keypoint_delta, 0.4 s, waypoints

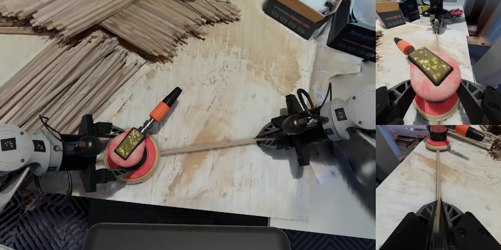R 157 805 142, -70 71 -9, -13 0 99, 11. L -118 764 109, 75 65 9, 12 1 -99, 64. Camera 815, 0 98 21, 100 0 0

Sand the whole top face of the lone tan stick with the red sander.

R500500500499500511502500489 L472501497493503540502504458
